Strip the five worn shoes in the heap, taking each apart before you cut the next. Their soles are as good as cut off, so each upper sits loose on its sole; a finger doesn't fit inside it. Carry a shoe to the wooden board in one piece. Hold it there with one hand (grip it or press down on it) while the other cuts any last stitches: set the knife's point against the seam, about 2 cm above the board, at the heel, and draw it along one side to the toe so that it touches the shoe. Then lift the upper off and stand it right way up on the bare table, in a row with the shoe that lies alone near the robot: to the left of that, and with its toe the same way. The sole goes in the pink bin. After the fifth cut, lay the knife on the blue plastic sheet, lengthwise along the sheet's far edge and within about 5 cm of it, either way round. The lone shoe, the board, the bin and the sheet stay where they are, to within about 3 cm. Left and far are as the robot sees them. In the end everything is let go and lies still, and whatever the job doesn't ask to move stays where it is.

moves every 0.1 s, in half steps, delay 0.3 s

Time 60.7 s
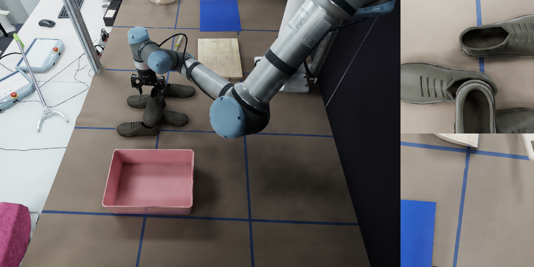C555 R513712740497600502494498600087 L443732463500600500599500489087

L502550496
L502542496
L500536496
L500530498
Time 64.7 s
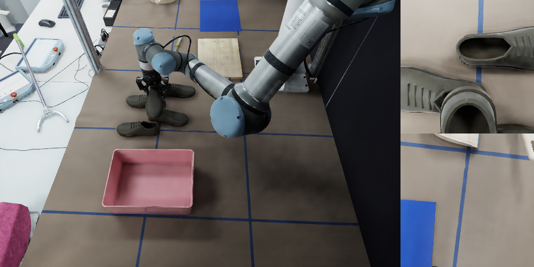C555 R513712740497600502494498600087 L449735469500600500600500504061

L605494613500434500490
L598492602500440500490
L584492585500448500490
L564494565500460500490
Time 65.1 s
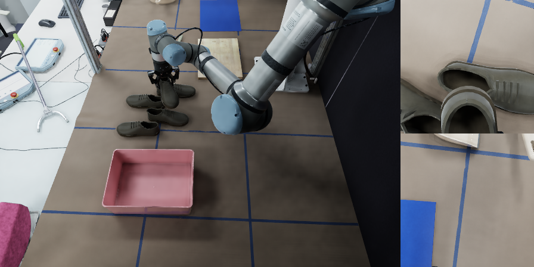C555 R513712740497600502494498600087 L461735483500600500595500532061

L544496544500474500490
L527498528500486500490
L516498517500494500490
L509500511
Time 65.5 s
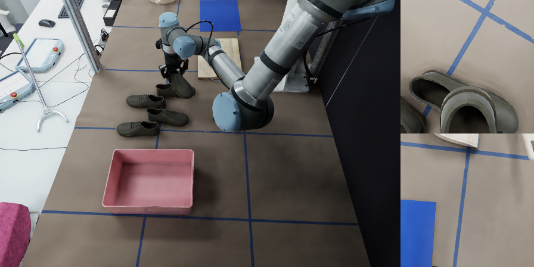C555 R513712740497600502494498600087 L470734492500600500586500551061

L507500507
L505500506
L505500506
L502500504
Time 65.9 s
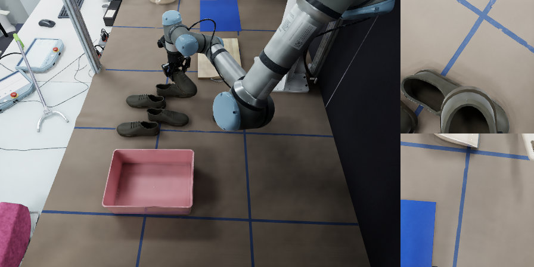C555 R513712740497600502494498600087 L471734494500600500585500553061

hold
hold
hold
L500500502500498500490
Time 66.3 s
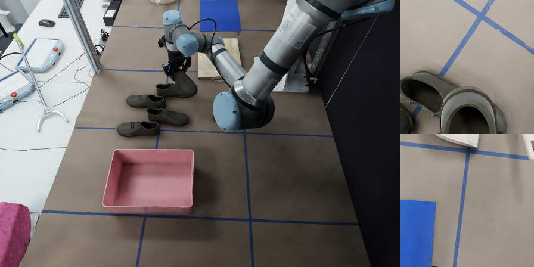C555 R513712740497600502494498600087 L472734494500600500585500553061

L507506511500492500490
L516512525500484500490
L528520542500474500490
L542530561500464500490
L555538575498454500490
L569542592498446500490
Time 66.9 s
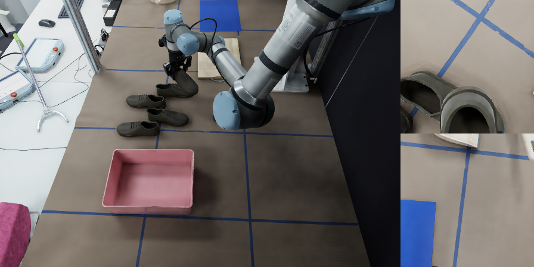C555 R513712740497600502494498600087 L473735496500600500583500556061

L580546603498438500490
L590548612498432500490
L599548618500428500490
L605548621500426500490
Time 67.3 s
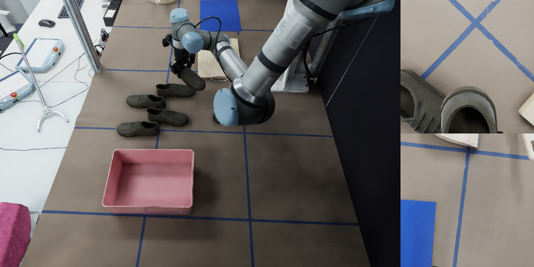C555 R513712740497600502494498600087 L480739506500600499570500571061

L609546623500426502490
L611542619500426502490
L611538615500430502490
L608534605500434500490
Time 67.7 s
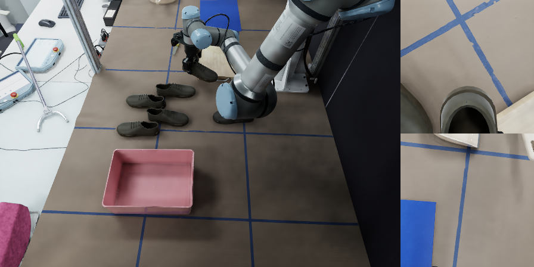C555 R513712740497600502494498600087 L492744520500600499546501589061

L601530595502440500490
L588524580502448500490
L572520566502458500490
L552514547500470500490
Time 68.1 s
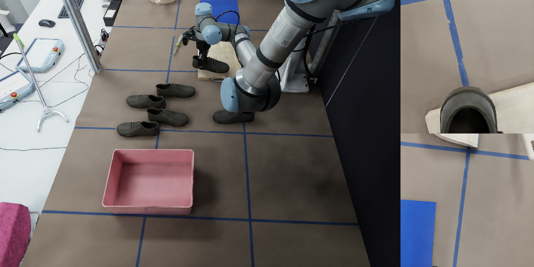C555 R513712740497600502494498600087 L505749534500600499519501598061

L535510529500480500490
L520506516500488500490
L511504507500494500490
L504504502
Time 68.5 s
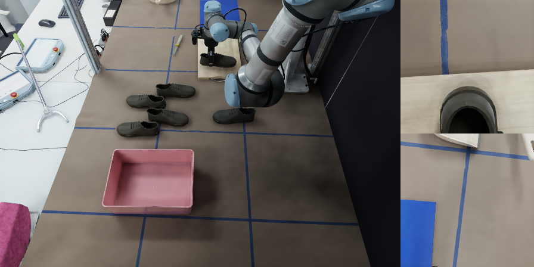C555 R513712740497600502494498600087 L514751542500600500502500600061

hold
hold
hold
hold
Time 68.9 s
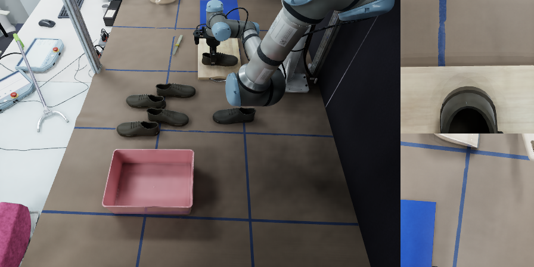C555 R513712740497600502494498600087 L515751543500600500500500600061

hold
L500508500
L500514500
L500514500
L500514500
L500510500
L500508500
L500506500
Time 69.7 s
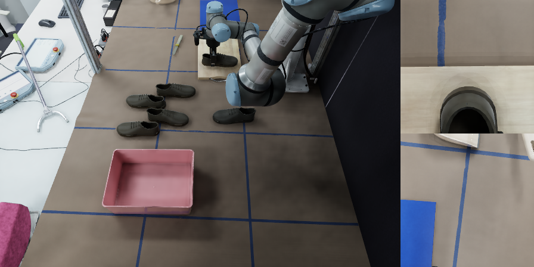C555 R513712740497600502494498600087 L515753543500600500500500600061

L500504500500500500514
L500502500500500500512
L500496500500500500512
L500490500500500500512
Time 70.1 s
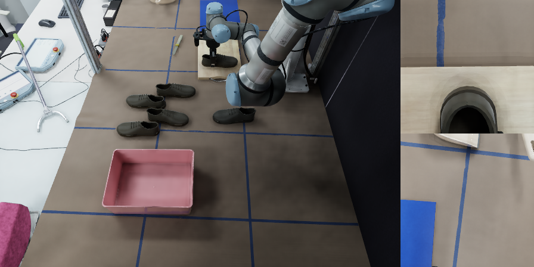C555 R513712740497600502494498600087 L515754543500600500500500600061

L496482500500500500512
L494476501
L492470501
L488466501
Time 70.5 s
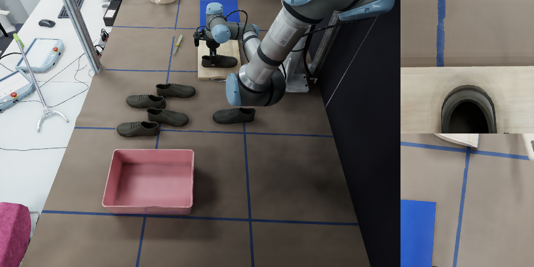C555 R513712740497600502494498600087 L515754542500600500499500600072

L488464501
L488462501
L490470501
L492478501
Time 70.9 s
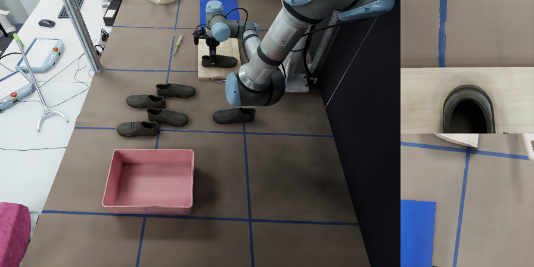C555 R513712740497600502494498600087 L514751543500600500499500600072

L494486501
L496492500
L496496500500500500460
L498498500500500500460
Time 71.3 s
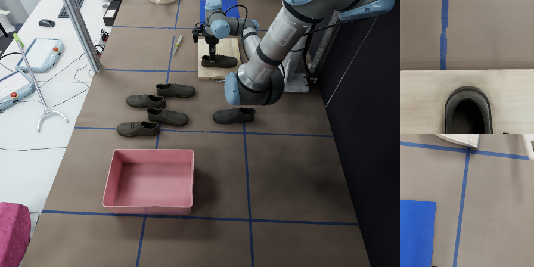C555 R513712740497600502494498600087 L513748543500600500499500600072

L498500500500500500460
hold
L500502500500500500460
L500502500500500500460
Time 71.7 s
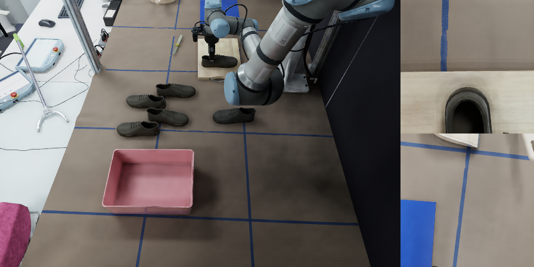C555 R513712740497600502494498600087 L513747543500600500499500600063

L500504500500500500460
L500502500500500500460
L500504500500500500460
L502502498
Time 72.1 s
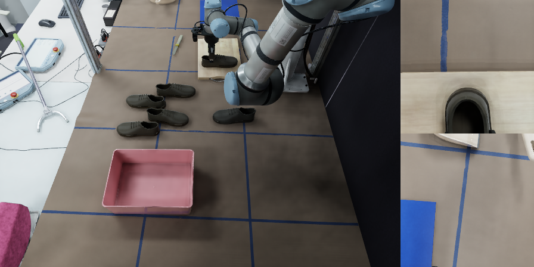C555 R513712740497600502494498600087 L513747543500600500499500600045

R485504489500494500500 L502502498
R440516459502478502500
R379534404502452504500
R314560328501424506500
R335554344501432506500
R304578269499412508500
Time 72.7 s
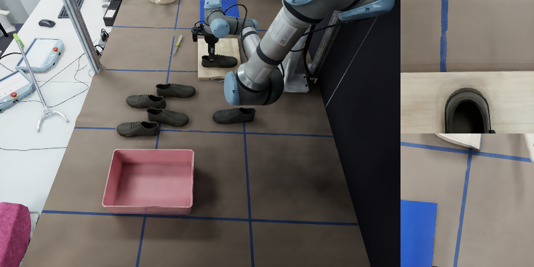C555 R510713738497600502489498599087 L513747543500600500500500600045

R357562316499434506500
R337586230493414509500
R380568282495434507500
R372590188489414507500
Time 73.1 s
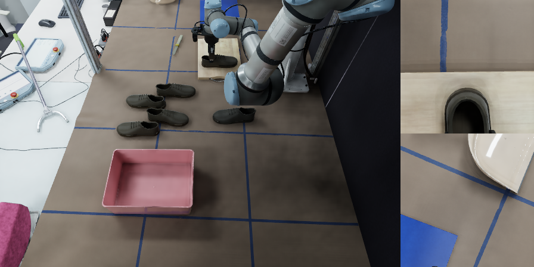C555 R487720716494600501458497591087 L513747543500600500500500600045

R407570251490434505500
R437554311492450505500
R442568236486436505500
R459554293490450505500
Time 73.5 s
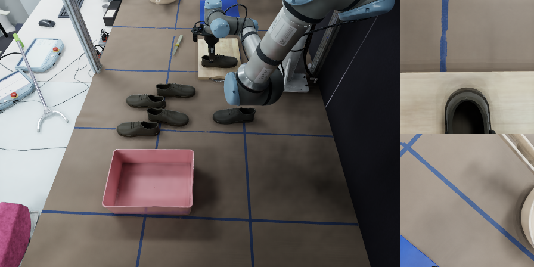C555 R471729685492600495432498573087 L513747543500600500500500600045

R465572196483432508500
R478556257486446505500
R495564203481438508500
R504546275486454505500
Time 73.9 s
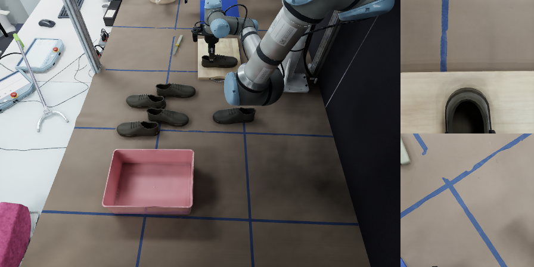C555 R465737658491599489417499555087 L513747543500600500500500600045

R517546260484452505500
R520536297486460503500
R517526352490470503500
R513518402492480501500
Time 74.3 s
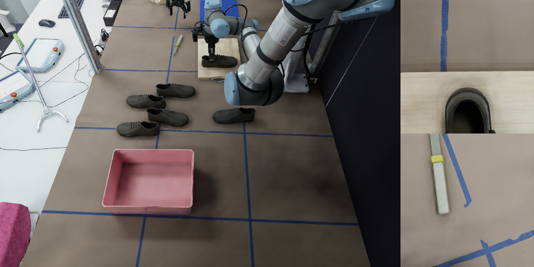C555 R464743627492598480406500535087 L513747543500600500500500600045

R507510447496490500500
R504506474
R503502486
R501502492
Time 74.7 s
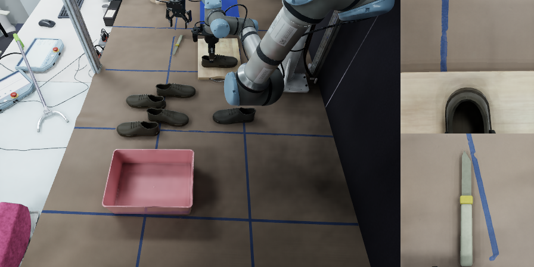C555 R466746610494597475403500523087 L513747543500600500500500600045

R502500496
hold
hold
hold
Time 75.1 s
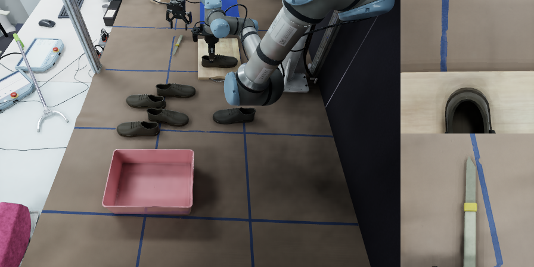C555 R466747608495597475403500522087 L513747543500600500500500600045

hold
R501508494500502500464
R503516486500502500464
R504524478500502500464
R503530472500504500490
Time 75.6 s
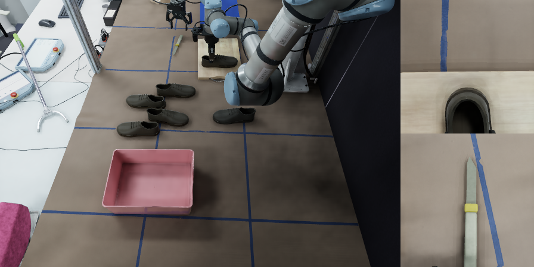C555 R466747608495597475403500523087 L513747543500600500500500600045

R505534467500504500477
R505530471500504500493
R504534478
R503538486
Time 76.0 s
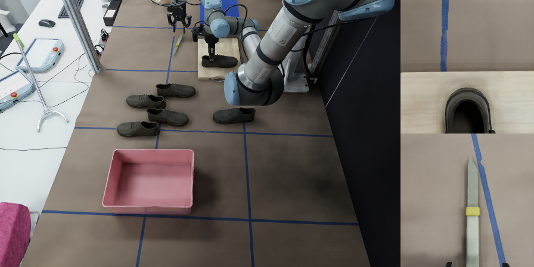C555 R467750605494597475403500524051 L513747543500600500500500600045

R501534492
R500530496
R500526498
R500522500
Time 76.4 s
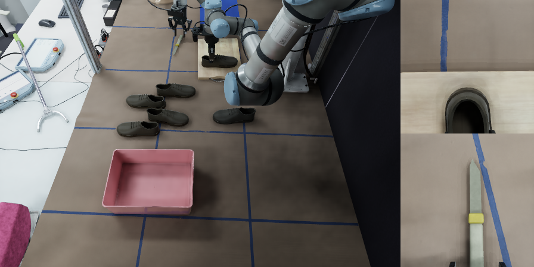C555 R467754603494597475403500525052 L513747543500600500500500600045

R500518500
R500512500
R500508500
R500504500500500500460
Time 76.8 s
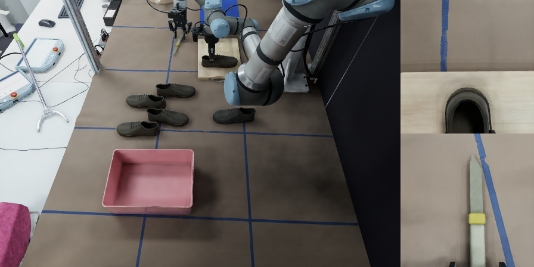C555 R467757603494597475403500525052 L513747543500600500500500600045

R498502500500500500460
R498502500500500500460
R500500500
R500500500500500500461
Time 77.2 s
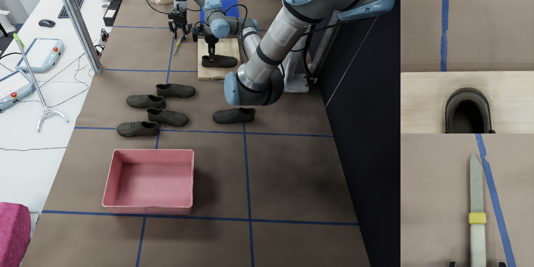C555 R467758603494597475403500525052 L513747543500600500500500600045

R500500500500500500477
R500500500500500500483
R500500500500500500483
R500488500500500500483
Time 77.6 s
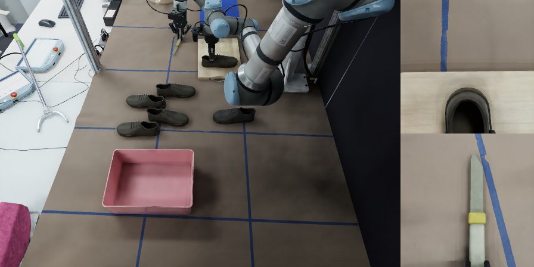C555 R467758603494597475403500525017 L513747543500600500500500600045

R500476500
R500464500
R500454502
R500450502
R500450502
R500448502
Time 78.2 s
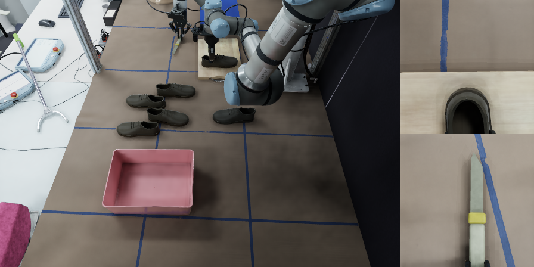C555 R467755602494597475403500525017 L513747543500600500500500600045

R498450504
R498460504
R498472504
R500484504
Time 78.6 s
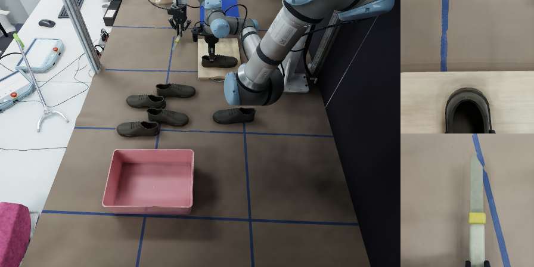C555 R467749602494597475403500525017 L513747543500600500500500600045

R500492502
R500496502
hold
hold
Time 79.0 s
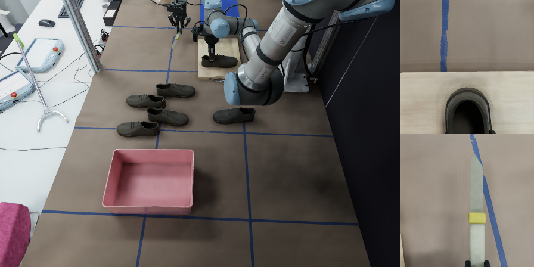C555 R467746602494597475403500525017 L513747543500600500500500600045

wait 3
R516506495
R557516481502508500490
R615526464504514500490
R678532448504524500490
R727524439504530500490
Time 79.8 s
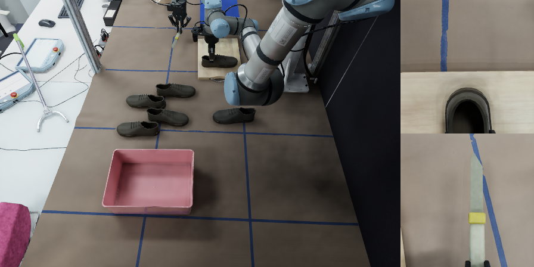C555 R468746603494597475403500525017 L513747543500600500500500600045

R757508437500536502490
R704498451500528502490
R697480458498528502490
R672470466496526500490
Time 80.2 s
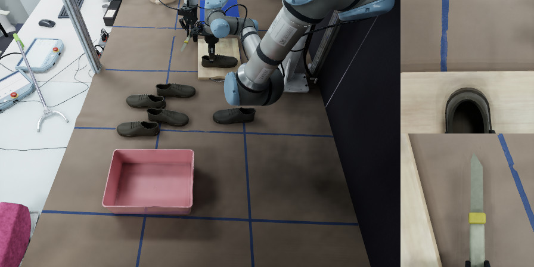C555 R489750596492597478406500535017 L513747543500600500499500600045

R640468475496522500490
R599474483496516500490
R561484488498510500490
R534490493
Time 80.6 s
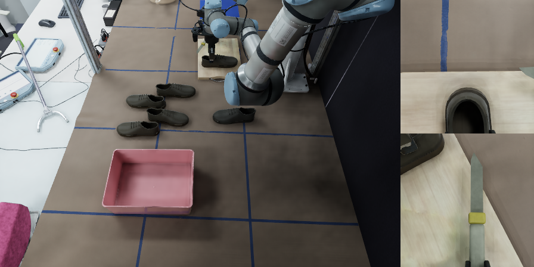C555 R513747591488597478411500546017 L513747543500600500499500600045

R518496496
R508498497
R504500500
hold
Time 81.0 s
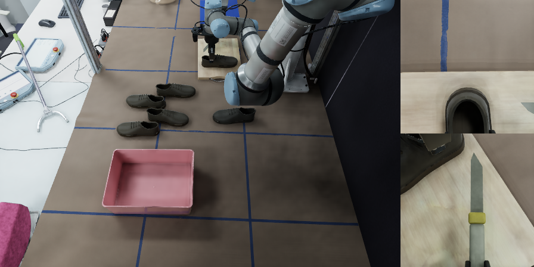C555 R520745590487597478413500549017 L513747543500600500499500600045

hold
hold
hold
R499504488
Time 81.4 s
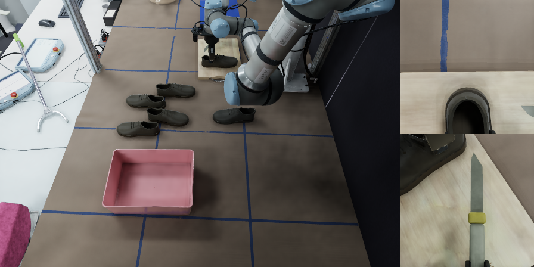C555 R520745590487597478413500550017 L513747543500600500499500600045

R498508476
R497512466
R497512470
R497514466
R497516464
R494516460
R495514466
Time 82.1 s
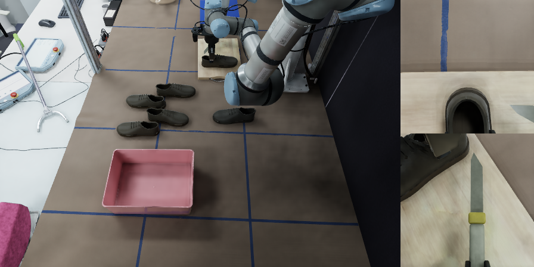C555 R520746587487597478413500549017 L513747543500600500499500600045

R499510466
R503506468
R514504479
R525502492
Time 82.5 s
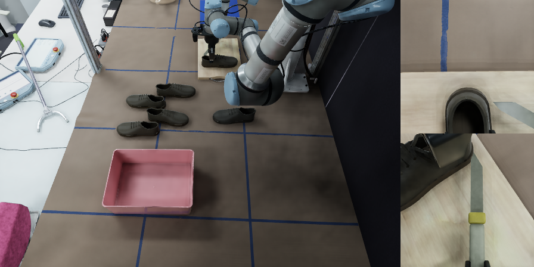C555 R520748582487597478413500549017 L513747543500600500499500600045

R530502501
R539500505
R543500506
R543498504
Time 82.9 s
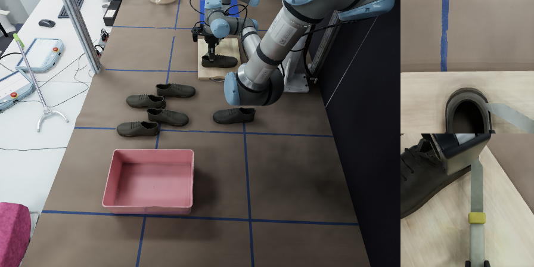C555 R521748580487597478413500550017 L513747543500600500499500600045

R545498504
R547498504
R544498502
R547498504
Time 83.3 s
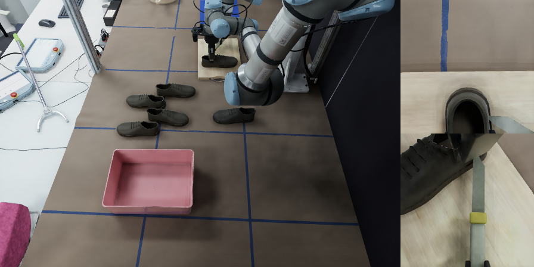C555 R526749581487597478413500550017 L513747543500600500499500600045

R547498504
R545498504
R547498504
R547498506
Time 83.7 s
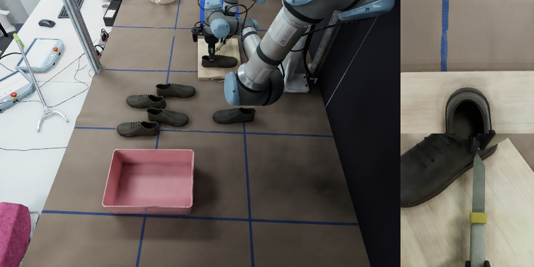C555 R532749582487597478413500550017 L513747543500600500499500600045

R545500506
R547500506
R547500508
R545498508
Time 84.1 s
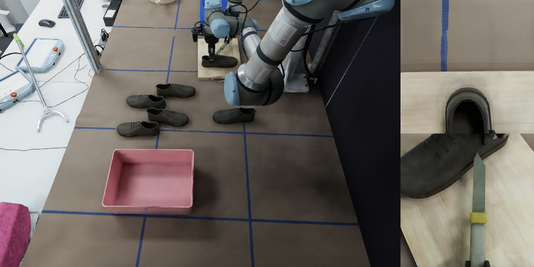C555 R537749583487597478413500550018 L513747542500600500499500600045

R545498508
R545498508
R543498508
R545498506
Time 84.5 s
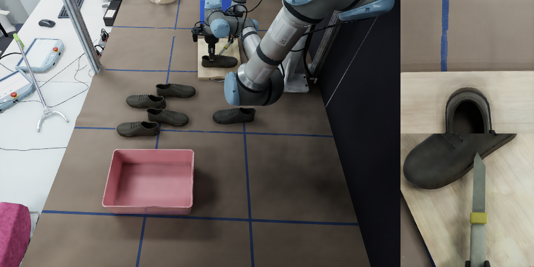C555 R542749584487597478413500550018 L513747542500600500499500600045

R545500506
R545500504
R544500502
R546500500
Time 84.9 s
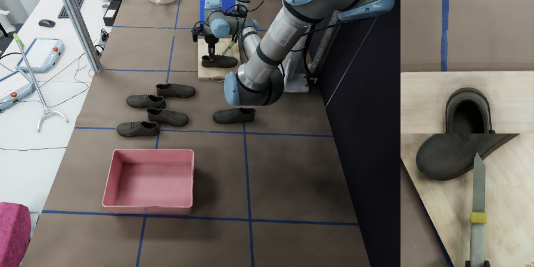C555 R548748585487597478413500550018 L513747542500600500499500600045

R544498498
R546498494
R545498490
R543500490
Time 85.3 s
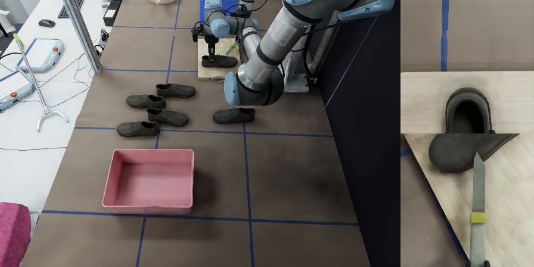C555 R553749585487597478413500549018 L513747542500600500499500600045

R541500484
R538500478
R534500477
R536498479
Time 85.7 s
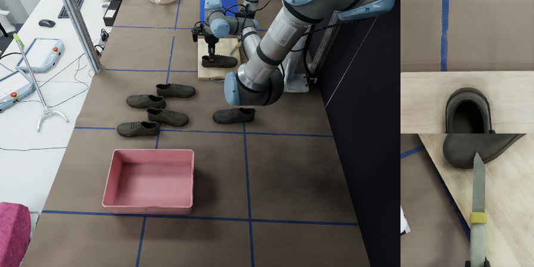C555 R558748584487597478413500549018 L513747542500600500499500600045

R539496482
R532490499
R523482512
R514478527
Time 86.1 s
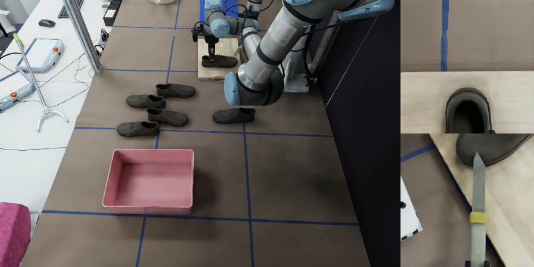C555 R563749582487597478413500549018 L513747542500600500499500600045

R507474534
R503472536
R503476530
R501474532 L500492502
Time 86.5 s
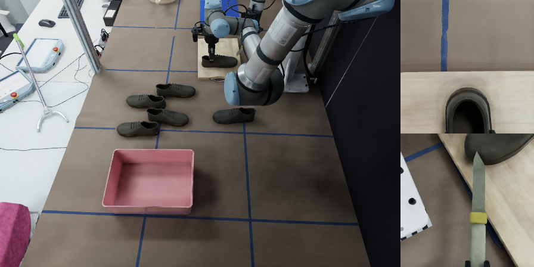C555 R566747583487597478413500549018 L513747542500600500499500600045

R501474532 L500482502
R501472534 L500472502
R501470536 L498464502
R501470538 L498458504
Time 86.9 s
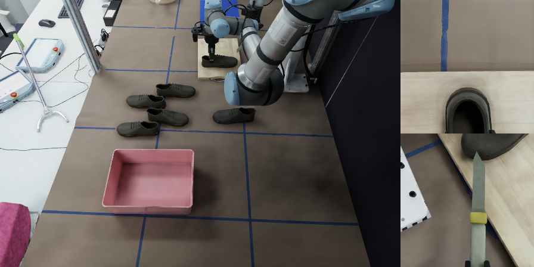C555 R566743587487597478413500549017 L513747542500600500499500600045

R501468538 L496456504
R502468540 L494454505
R501472536 L495456507
R500478526 L495466507
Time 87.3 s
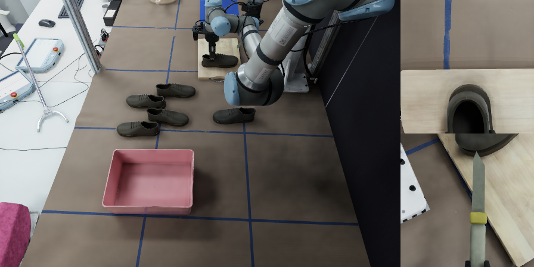C555 R566740592487597478413500549017 L514744542500600499499501600045

R499486516 L495474507
R501492508 L495482507
R500496504 L495488507
L495490507
